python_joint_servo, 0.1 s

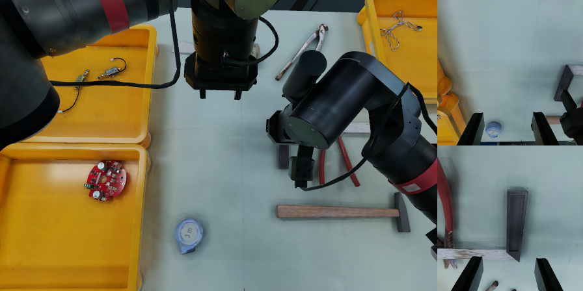R joints -42 -29 34 -102 -25 95 139, 335 -143 57, 14 -5 -99, 2 100 -5, 53. L joints -92 28 -65 -66 78 88 31, 385 18 152, -14 0 -99, -1 -100 0, 53. Camera 142 34 612, 29 -3 -96, 0 -100 3
right.servo_j([-0.741, -0.514, 0.591, -1.774, -0.433, 1.659, 2.433])
right.gripper.move(0.053)
left.servo_j([-1.603, 0.488, -1.139, -1.148, 1.358, 1.539, 0.546])
left.gripper.move(0.053)

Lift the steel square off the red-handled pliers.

right.servo_j([-0.732, -0.492, 0.575, -1.765, -0.411, 1.662, 2.417])
right.gripper.move(0.054)
left.gripper.move(0.054)
